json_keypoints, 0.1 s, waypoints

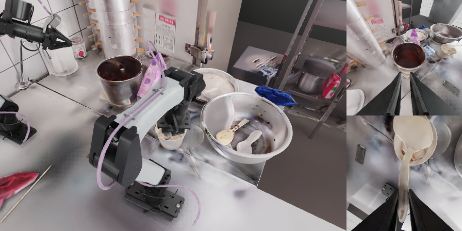R 150 -320 184, 8 22 -97, 52 -84 -15, 19. L 293 205 310, 65 -59 -48, -67 -74 1, 15. Camera -309 -545 783, 64 30 -71, 44 -90 2
{"right": {"points": [140.3, -346.5, 301.0, 139.5, -303.7, 187.3, 159.7, -336.3, 181.5]}, "left": {"points": [215.8, 275.7, 368.3, 281.7, 191.8, 310.6, 305.2, 218.0, 310.2]}}

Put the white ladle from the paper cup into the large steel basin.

{"right": {"points": [139.8, -366.9, 346.0, 162.0, -329.3, 233.8, 171.9, -346.6, 231.8]}, "left": {"points": [215.7, 275.4, 368.7, 281.5, 191.8, 310.4, 305.1, 218.2, 310.0]}}
